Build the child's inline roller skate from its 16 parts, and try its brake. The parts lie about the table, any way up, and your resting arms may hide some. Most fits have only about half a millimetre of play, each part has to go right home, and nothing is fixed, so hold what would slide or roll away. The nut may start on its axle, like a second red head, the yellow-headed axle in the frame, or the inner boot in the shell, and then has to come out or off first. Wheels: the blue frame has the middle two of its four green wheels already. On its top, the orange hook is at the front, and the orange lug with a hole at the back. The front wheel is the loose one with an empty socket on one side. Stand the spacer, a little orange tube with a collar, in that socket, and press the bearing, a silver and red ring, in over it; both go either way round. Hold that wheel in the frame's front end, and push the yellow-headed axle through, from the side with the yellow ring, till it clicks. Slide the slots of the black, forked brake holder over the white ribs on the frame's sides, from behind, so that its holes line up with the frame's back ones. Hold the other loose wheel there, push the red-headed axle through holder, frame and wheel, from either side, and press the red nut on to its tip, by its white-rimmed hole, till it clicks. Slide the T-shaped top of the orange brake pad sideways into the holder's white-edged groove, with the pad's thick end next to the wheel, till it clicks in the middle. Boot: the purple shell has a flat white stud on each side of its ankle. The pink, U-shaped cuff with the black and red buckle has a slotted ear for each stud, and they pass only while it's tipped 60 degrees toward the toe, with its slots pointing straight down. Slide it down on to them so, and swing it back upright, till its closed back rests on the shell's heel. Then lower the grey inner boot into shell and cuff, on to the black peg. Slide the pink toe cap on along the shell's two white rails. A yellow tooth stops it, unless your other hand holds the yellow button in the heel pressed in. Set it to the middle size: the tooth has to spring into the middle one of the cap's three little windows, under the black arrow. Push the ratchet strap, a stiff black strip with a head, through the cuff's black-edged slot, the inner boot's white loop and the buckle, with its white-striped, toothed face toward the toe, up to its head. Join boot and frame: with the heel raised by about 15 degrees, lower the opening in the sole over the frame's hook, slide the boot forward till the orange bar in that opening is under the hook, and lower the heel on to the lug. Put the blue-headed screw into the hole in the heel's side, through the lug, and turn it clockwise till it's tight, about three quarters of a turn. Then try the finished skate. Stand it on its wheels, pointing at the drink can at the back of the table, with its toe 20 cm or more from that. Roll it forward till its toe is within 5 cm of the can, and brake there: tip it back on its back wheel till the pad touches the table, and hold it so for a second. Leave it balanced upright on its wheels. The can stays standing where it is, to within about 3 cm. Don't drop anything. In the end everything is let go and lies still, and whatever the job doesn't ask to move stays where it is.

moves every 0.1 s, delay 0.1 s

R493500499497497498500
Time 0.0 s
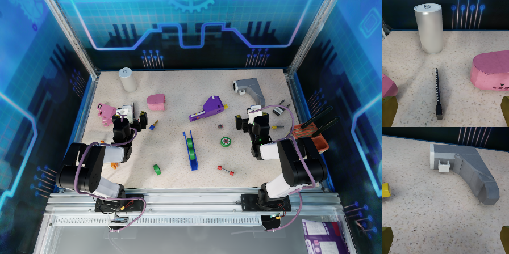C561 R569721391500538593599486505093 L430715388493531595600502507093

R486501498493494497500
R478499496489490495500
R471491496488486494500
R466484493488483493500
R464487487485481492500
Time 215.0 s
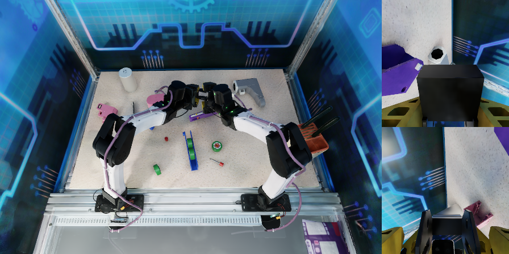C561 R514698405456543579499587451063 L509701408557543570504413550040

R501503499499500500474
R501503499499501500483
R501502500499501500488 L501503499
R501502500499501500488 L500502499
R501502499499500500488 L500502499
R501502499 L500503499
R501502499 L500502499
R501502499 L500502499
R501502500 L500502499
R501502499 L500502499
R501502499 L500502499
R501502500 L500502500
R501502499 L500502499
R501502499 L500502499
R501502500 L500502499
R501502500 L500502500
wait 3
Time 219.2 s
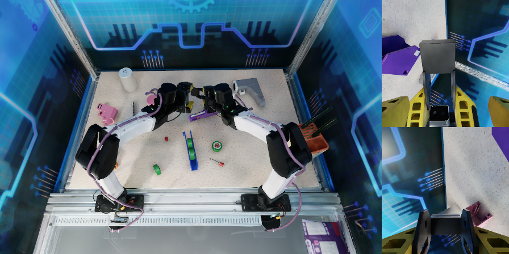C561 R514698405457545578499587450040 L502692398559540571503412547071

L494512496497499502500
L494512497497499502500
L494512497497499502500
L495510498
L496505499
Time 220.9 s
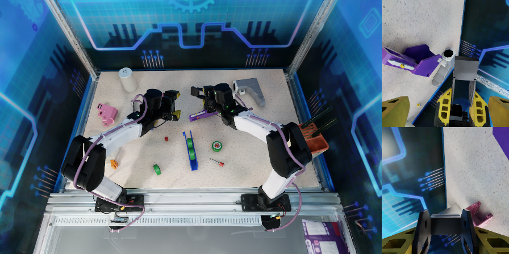C561 R514698405457544578499587450040 L487698390556549567502418558071

L471517471484502495500
L470518469484502495500
L471518468483503495500
L472519468483503495500
L483515475486503496500
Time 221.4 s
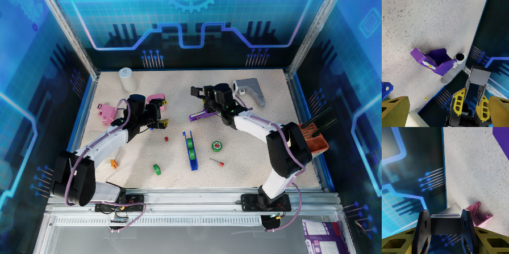C561 R514698405457544578499587450040 L472702381557556560497428569071

L483516474486504497500
L481516472486505497500
L472518469485504497500
L482515473488504497500
L484516471487505496500
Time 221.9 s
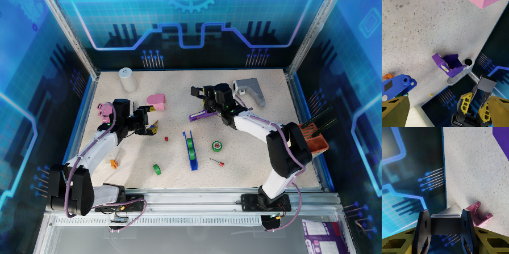C561 R514698405457544578499587450040 L460705373558561554493438578071

L482517469486506496500
L473518467484504495500
L483515472487505496500
L486515469486506495500
L484515467485506495500
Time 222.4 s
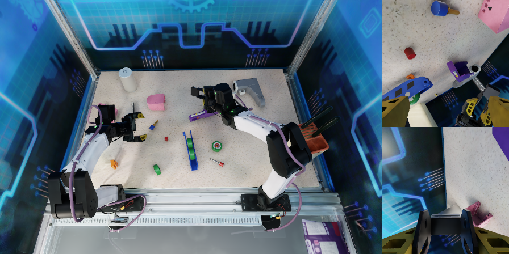C561 R514698405457544578499587450040 L449709365560566546491448585071

L475516464484504494500
L474515463483504494500
L476514463483506492500
L478512466483506492500
L478509466484506491500
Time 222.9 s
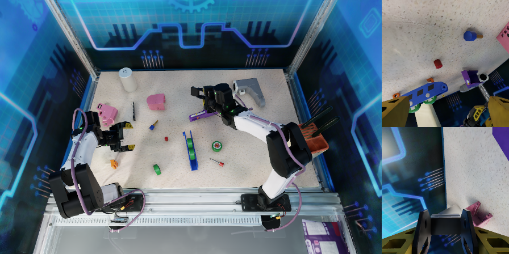C561 R514698405457544578499587450040 L435715356560570538488461591071

L478507466485506491500
L479506466485506491500
L479505466484505490500
L478506465483505491500
L478506465483505491500
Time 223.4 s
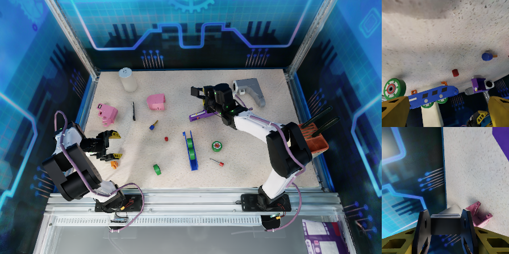C561 R514698405457544578499587450040 L422720346563572529486474596071

L482505466483505492500
L487503470485505492500
L491500473486505491500
L494499477487504491500
L499498481488503491500
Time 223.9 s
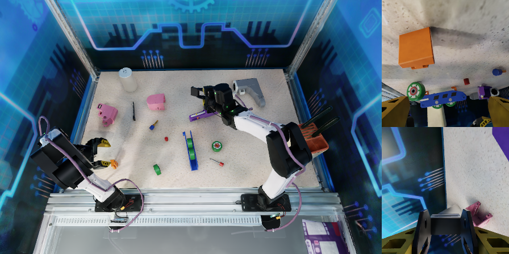C561 R514698405457544578499587450040 L411723338564574521486485598071

L502497483489503491500
L503496484489502491500
L502496485489501490500
L502496485489501490500
L502496486489501490500
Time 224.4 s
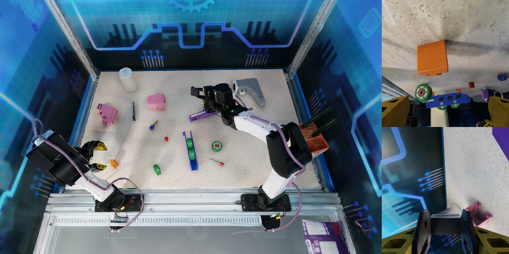C561 R514698405457544578499587450040 L407725335565574517488489599071

L503496486489501490500
L505495488490501490500
L508494489491501490500
L510493490491501490500
L510493491491500490500
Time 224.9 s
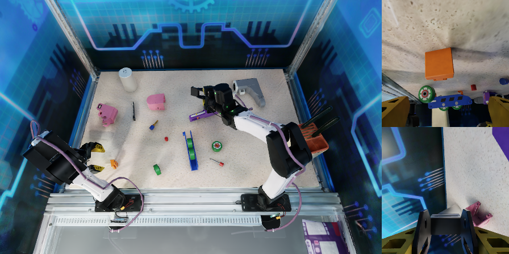C561 R514698405457544578499587450040 L405725333565575514488491599071

L510493492492500490500
L510493492492500490500
L510493492492500491500
L509493493494500492500
L508493494495500494500
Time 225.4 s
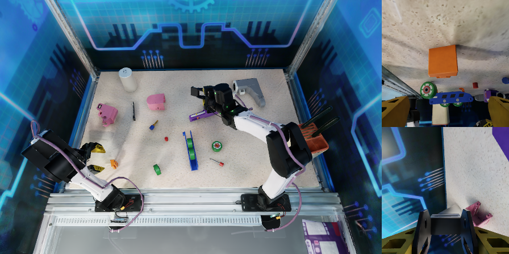C561 R514698405457544578499587450040 L406725333568572511488496599071

L506495496497500496500
L504497497
L502499499
hold
hold
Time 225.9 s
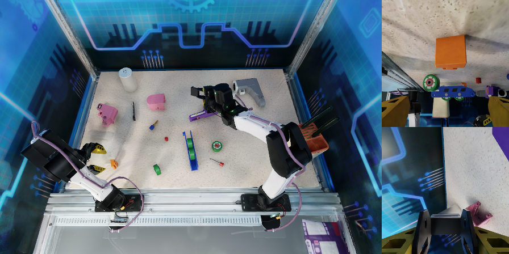C561 R514698405457544578499587450040 L408723331571569509488500599071

hold
L501509501500501500486
L503518502500502500486
L505524503500502501492
L506527503
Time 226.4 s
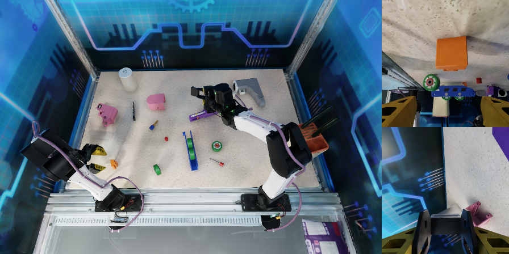C561 R514698405457544578499587450040 L408725331573568508488501599057

L504523504502502503500
L503520505502501503500
L504518505502500503500
L506517504
L505515504
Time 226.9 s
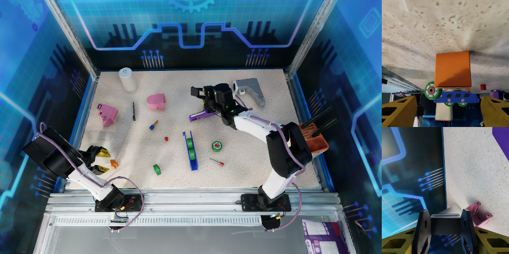C561 R514698405457544578499587450040 L410730331572569506491501600057

L505514505
L506514505
L508514505
L506512505
L504509506502498501500
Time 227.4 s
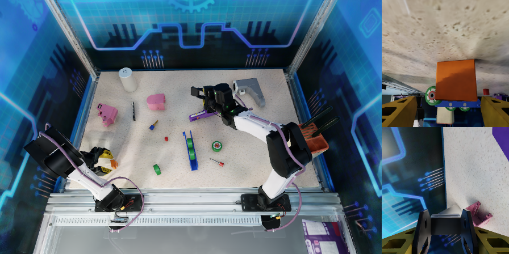C561 R514698405457544578499587450040 L412733331572570504492502600057

L502508506503498500500
L502507506503498500500
L503506505503498500500
L502506505503498500500
L502505505
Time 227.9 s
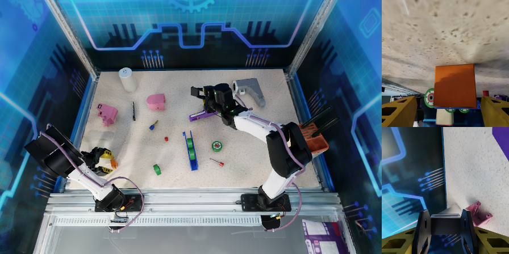C561 R514698405457544578499587450040 L412734331572570505492501600057

L501503504
L501502503
hold
hold
hold
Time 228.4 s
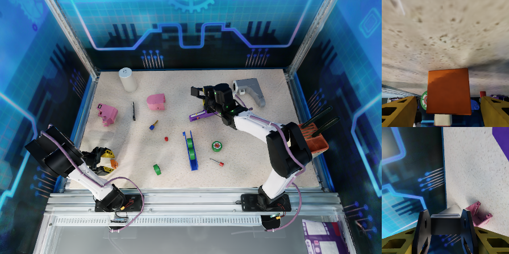C561 R514698405457544578499587450040 L413735333571570508490499600057

hold
L500499499499500500464
L500499500500500500464
L500491500500500500482
L499483500500501500488
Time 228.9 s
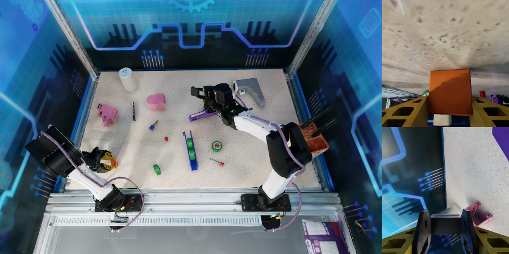C561 R514698405457544578499587450040 L413735333571570508490499599034

L499477500500501500488
L499470500500501500488
L499473500
L500478499
L501484498
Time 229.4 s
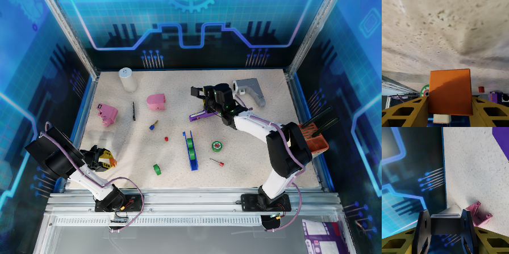C561 R514698405457544578499587450040 L413731333572569508490499599034

L500487499
L499488500
L499490500
L499493500
L500497499
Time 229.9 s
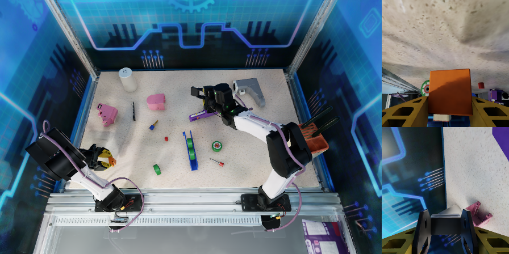C561 R514698405457544578499587450040 L413728333572569508490499599034

hold
hold
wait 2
L505497501503503501490
R501500501 L510492502506507501490
R498498496504498497490 L517487503510511502490
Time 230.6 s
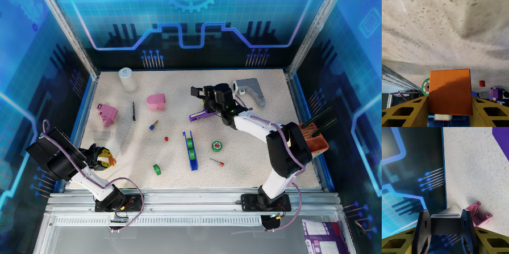C561 R514698405457544578499587450040 L413727333571570507492498600034

R496497491507495495490 L522484503512513501490
R493494484511492492490 L527481503514514500490
R491488481515489490490 L531480503515515498490
R490479480519487489490 L533480503516516497490
R489476480522486488490 L534481503516516497490
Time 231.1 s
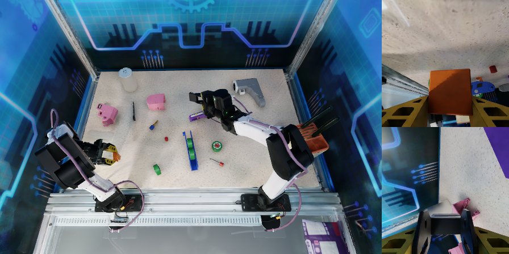C561 R512700399453542577513590458040 L422719335568573504516479596034

R489477478522486488490 L534481503516516497490
R488478478522485487490 L534481503516516497490
R488479477523485487490 L533481504517516497490
R487478477523484487490 L531481505517516497490
R487480476523484486490 L530480507518516498490
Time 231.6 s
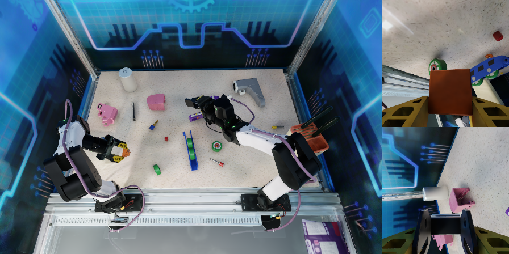C561 R508696390445534577532593481040 L433712336568574502538463585034

R486479476523484486490 L529478510519516498490
R486480475523484486490 L528476513520516499490
R486481474523484486490 L528476514521516499490
R487482474522484486490 L528476514521516499490
R487482474522484486490 L528477515521516498490
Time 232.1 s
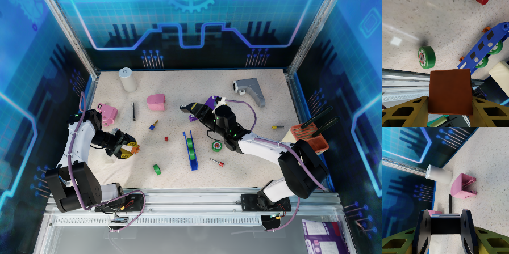C561 R503692380436527572549587512040 L445704336566575499558449564034

R487482474522484486490 L528476518522516498490
R487484473522483486490 L528476520523516498490
R487486472522483486490 L529476522525516498490
R487487472521483486490 L529475524526517498490
R487488472521484486490 L529475525527517498490
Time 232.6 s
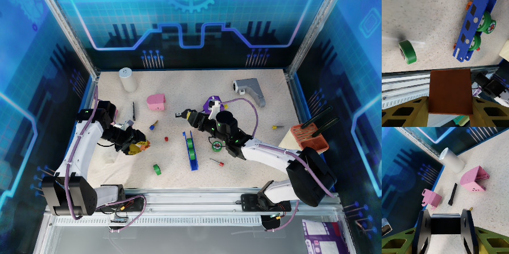C561 R498688369426522564557571542040 L456696336565576497571441538034

R487490472520484486490 L529475527527517498490
R489494474518486486490 L529476527527516499490
R491499477515487486490 L527477527526515499490
R495502484510491489490 L519484526522510499490
R496503487507493490490 L517487527520509499490
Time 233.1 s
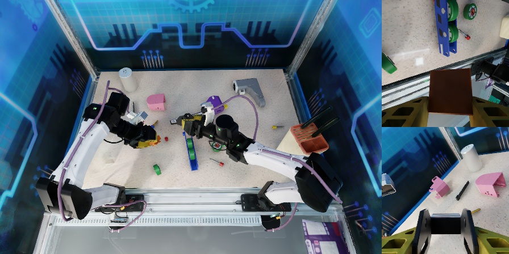C561 R494683360418518555556550567040 L466687336565576497576436507034

R497502488506494492490 L517489527518508499490
R497500489505494494490 L518488527518508498490
R498499492503496496490 L517491529517506498490
R499499495501497497490 L515494530515505498490
R499499496 L515495530514504498490
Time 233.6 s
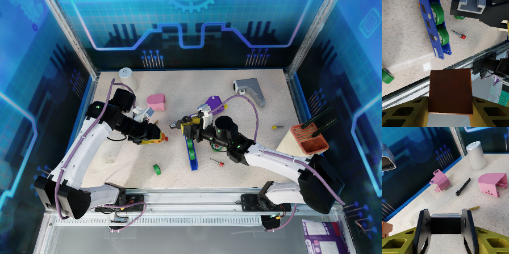C561 R493684357417521551555541573040 L470684337564577498577437492034

R499499497 L515496531513503497490
R499497498 L514497531512502497490
R499496498 L514498532512501497490
R499495499 L513498531511501497490
R499494500 L512497529511500497490
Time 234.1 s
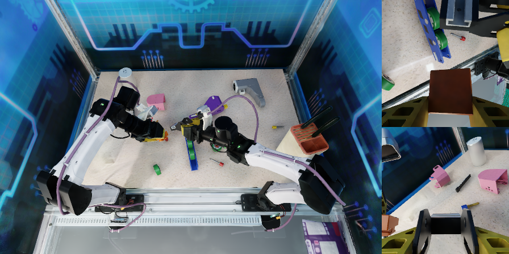C561 R493685356416523550555540573040 L473685340563578498577438488034

R499494501 L510496527511500496490
R499494501 L509495526511500496490
R499494502 L509495525510500496490
R499496501 L509495524510500496490
R499498501 L508495523509500497490
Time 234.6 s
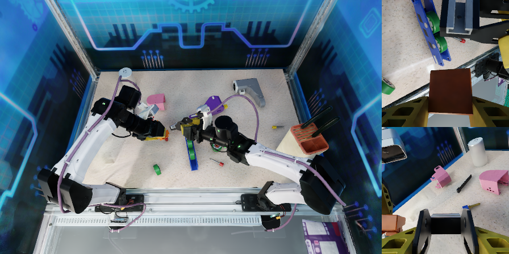C561 R493684356416523549554540574040 L473685341563578499577438486034

L507495519508500497490
L505495515507500497490
L503496510506500498490
L502498506504500499490
L501499503
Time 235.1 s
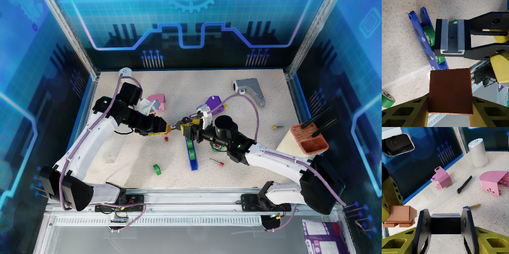C561 R493684356416522550554540574040 L475684346565576504576437482034

hold
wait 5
L501501501
L503502503
L504502505
L506503507500501499490
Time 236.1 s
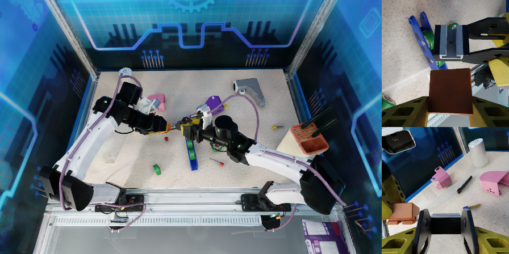C561 R493684356416522549554540574040 L475684347565576506575437481034

L507502508
L506500506
L505499504
L505498502
L504498502
